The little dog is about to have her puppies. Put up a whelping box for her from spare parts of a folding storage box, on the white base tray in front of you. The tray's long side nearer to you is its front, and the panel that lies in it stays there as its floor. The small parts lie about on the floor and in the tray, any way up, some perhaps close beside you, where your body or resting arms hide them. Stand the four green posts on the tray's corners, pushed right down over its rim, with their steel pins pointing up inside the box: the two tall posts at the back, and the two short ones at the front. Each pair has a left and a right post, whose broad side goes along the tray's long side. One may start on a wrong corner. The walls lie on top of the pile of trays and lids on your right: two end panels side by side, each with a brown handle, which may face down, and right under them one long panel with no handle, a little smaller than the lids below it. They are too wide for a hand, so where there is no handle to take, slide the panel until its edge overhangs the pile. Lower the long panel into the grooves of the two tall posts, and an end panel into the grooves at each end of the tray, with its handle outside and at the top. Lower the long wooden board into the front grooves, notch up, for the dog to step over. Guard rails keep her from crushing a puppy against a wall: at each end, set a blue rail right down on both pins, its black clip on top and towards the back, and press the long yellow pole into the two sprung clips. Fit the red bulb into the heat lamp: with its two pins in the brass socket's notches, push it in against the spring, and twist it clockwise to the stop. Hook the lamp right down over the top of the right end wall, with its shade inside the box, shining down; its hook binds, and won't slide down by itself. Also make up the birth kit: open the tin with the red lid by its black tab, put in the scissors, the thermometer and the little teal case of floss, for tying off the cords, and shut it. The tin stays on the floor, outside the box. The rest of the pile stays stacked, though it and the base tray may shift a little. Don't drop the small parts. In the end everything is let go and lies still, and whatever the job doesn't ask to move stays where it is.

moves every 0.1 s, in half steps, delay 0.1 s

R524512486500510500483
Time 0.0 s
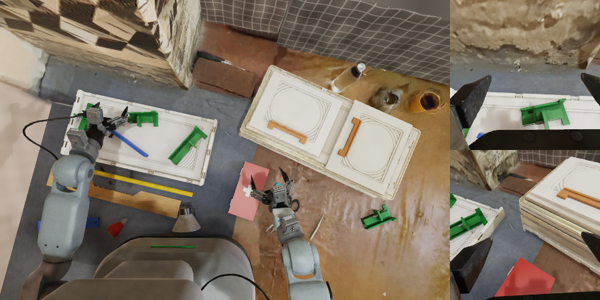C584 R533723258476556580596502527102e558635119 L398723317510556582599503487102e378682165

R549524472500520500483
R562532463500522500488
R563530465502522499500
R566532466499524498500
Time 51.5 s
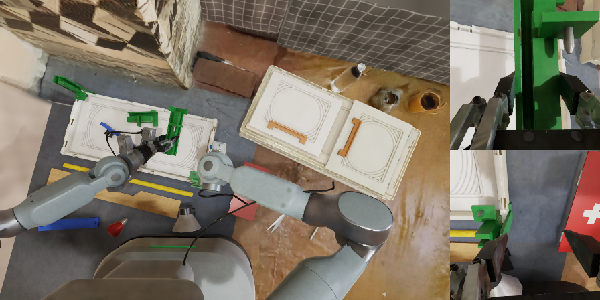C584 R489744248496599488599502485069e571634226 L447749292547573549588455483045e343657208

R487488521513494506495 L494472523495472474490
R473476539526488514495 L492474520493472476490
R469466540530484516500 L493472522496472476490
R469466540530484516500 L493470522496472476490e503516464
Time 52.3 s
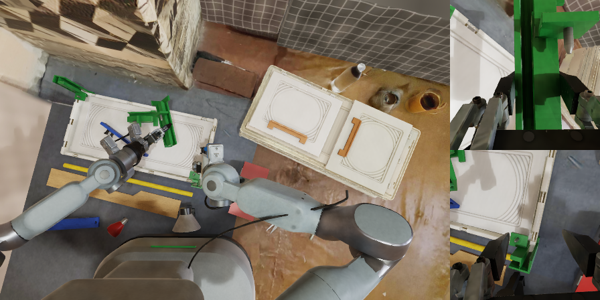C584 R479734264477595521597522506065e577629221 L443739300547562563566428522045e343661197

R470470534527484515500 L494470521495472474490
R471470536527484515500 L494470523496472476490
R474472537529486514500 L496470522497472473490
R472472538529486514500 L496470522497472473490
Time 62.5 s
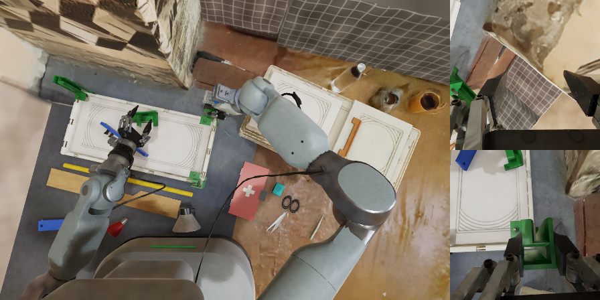C584 R482731312451586510520501598029e565622240 L431710306518550585457426552068e377681160

hold
hold
hold
R502506503
R504510507
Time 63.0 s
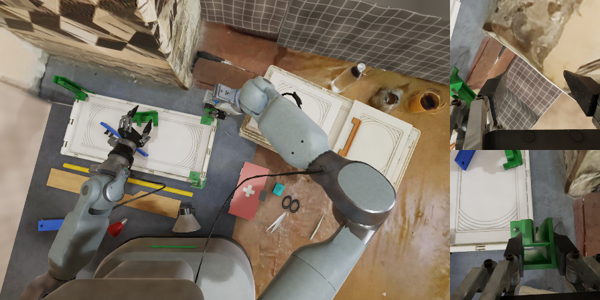C584 R483731313451587510521501598029e564622240 L431710306518550585457426552068e377681160

R503522505
R501532502
R492524496
R486514493
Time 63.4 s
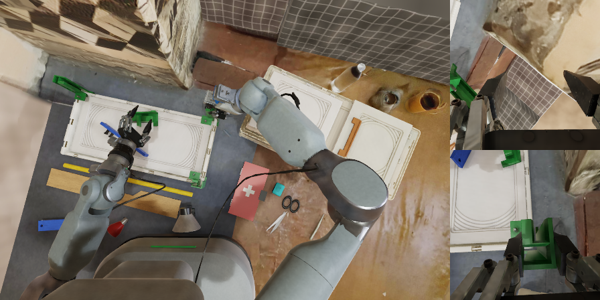C584 R483735313451587510521501598029e563624241 L431710306518550585457426552068e377681160

R487510494
R489512495
R493512497
R493512497
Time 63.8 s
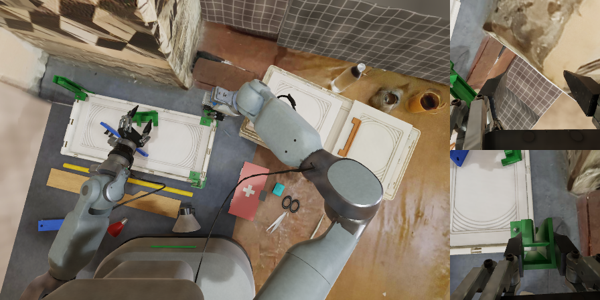C584 R481738313451587510521501598029e562625242 L431710306518550585457426552068e377681160

R495516496
R495518496
R498518497
R498518497
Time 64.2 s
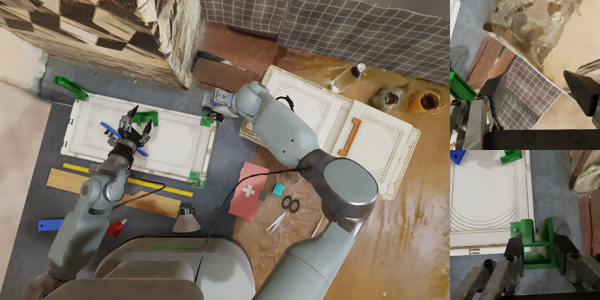C584 R481740313451587510521501598029e561627242 L431710306518550585457426552068e377681160

R498518494
R500516493
R499514491
R501514490
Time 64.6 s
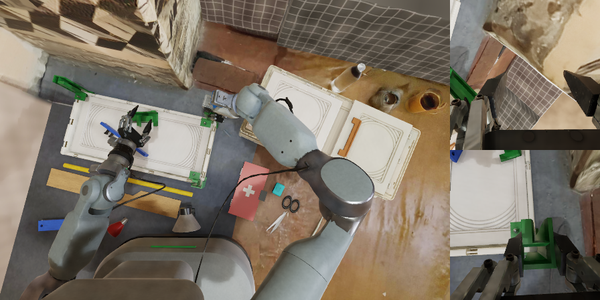C584 R481743313451587510521500598029e560628242 L431710306518550585457426552068e377681160

R501516490
R501520490
R502518492
R503512493
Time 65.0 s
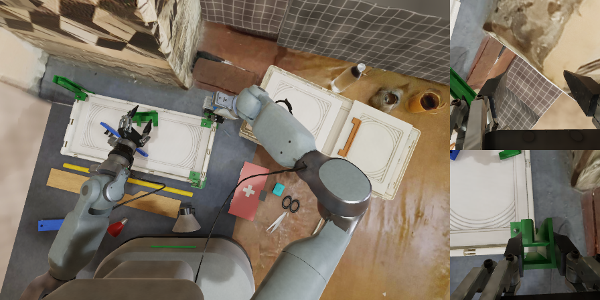C584 R481745312451586511521500598029e559629242 L431710306518550585457426552068e377681160

R503506498
R503506498
R502506496
R502506496
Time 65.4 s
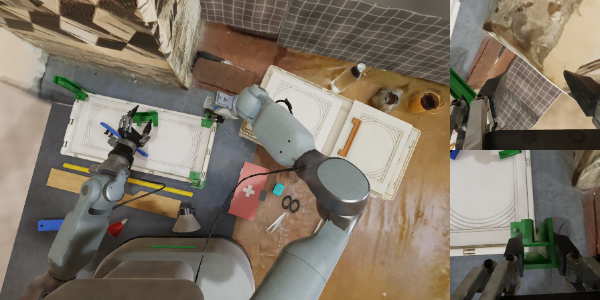C584 R481746312451586510521500598029e559630242 L431710306518550585457426552068e377681160

R502506496
R502506496
R502506496
R502506496
R502506496
R502506496
R502506496
R502506496
R502506496
R502506496
R502506496501500497525
R502506496501500497525
R501504494499500498522
R501502497500500500507
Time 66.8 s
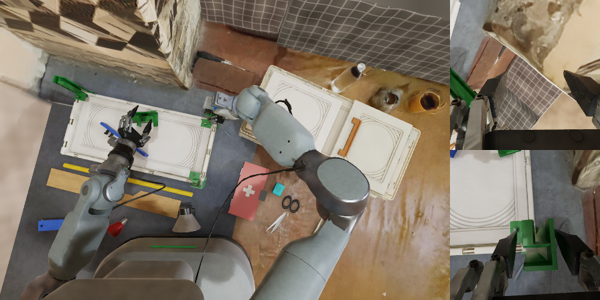C584 R481746312451587510521500598050e559630242 L431710306518550585457426552068e377681160

hold
hold
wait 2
R515476497
R529452493
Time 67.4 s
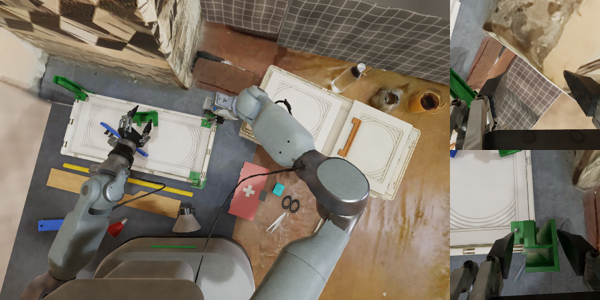C584 R482746312451587510521500598053e560629242 L431710306518550585457426552068e377681160

R534438497
R527436494
R513460498
R501484502
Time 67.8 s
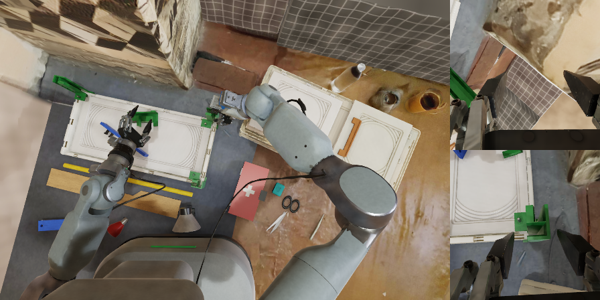C584 R488736310452587510521500598053e566623238 L431710306518550585457426552068e377681160

R494496499
R497496502
R499496503
hold
R499498503
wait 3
L501496502511508509518
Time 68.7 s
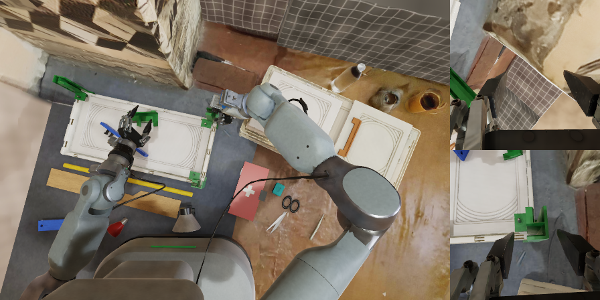C584 R488735310451587510521500598053e567622238 L431710306518550585457426552068e376680160

L502492503519518518518
L501504497520522523512
L498504497520522523500
L496512493520522523500
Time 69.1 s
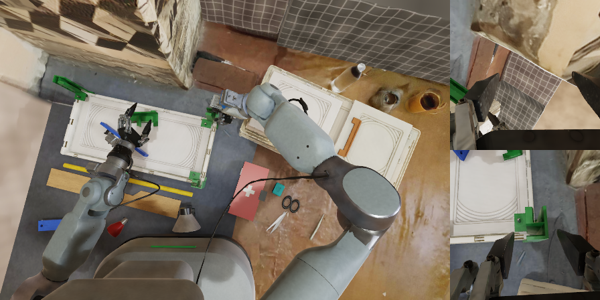C584 R488735310451587510521500598053e567622238 L431707306523540589473415545085e369678160

L493512493520522523500
L487522492518522524500
L486524493517522525500
L479530494515522526500
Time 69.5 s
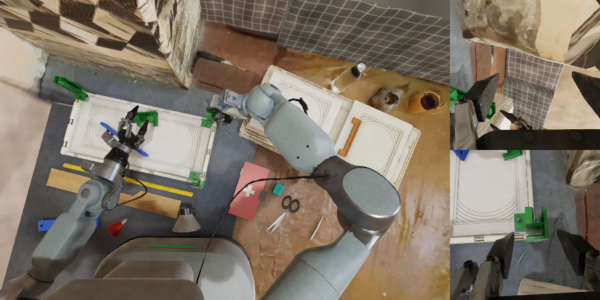C584 R488735310451587510521500598053e567622238 L430709305532531590495406534085e360673160

L478528496517522525500
L472534497515522526500
L472538497513522527500
L468534502513522527500e470482520
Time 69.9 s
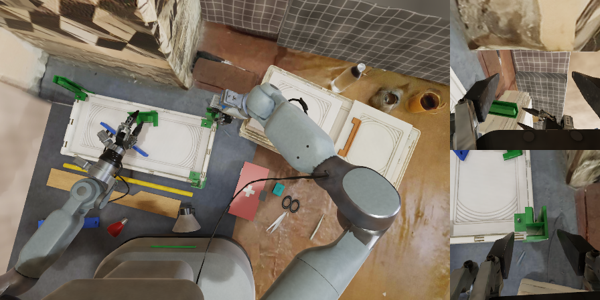C584 R488735310451587510521500598053e567622238 L426714304542527587517404521085e351668163

L468536502512522528500
L463536506512522528500
L464534507511524527500
L464536507511524527500
